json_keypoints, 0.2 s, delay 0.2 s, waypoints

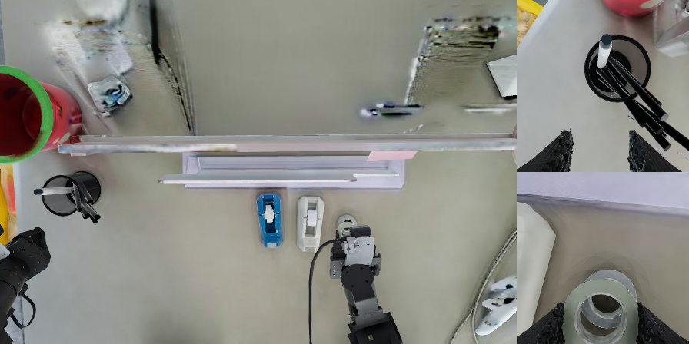R 326 -147 47, 59 5 -80, 8 -100 0, 44. L 364 464 224, 34 16 -93, 54 -84 5, 37. Camera 563 6 946, -11 5 -99, -1 -100 -5
{"right": {"points": [254.7, -153.2, 143.0, 323.2, -115.4, 46.6, 328.5, -179.1, 46.6]}, "left": {"points": [323.0, 444.5, 335.1, 379.5, 440.0, 225.5, 348.3, 488.1, 222.4]}}

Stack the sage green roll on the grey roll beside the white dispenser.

{"right": {"points": [267.4, -154.0, 139.7, 335.6, -138.0, 41.7, 337.0, -158.3, 41.5]}, "left": {"points": [324.0, 446.0, 335.5, 380.1, 440.1, 225.6, 348.6, 489.2, 222.4]}}
